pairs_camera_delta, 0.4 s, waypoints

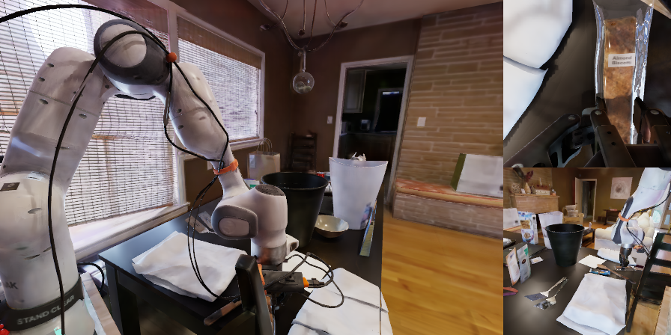R 41 387 597, 0 98 21, -100 -1 3, 28. Camera 522, 1 -98 -22

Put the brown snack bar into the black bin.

position x=-2 y=-57 z=-12 rotation rx=+0.0 ry=+0.0 rz=+0.3 grip=-27
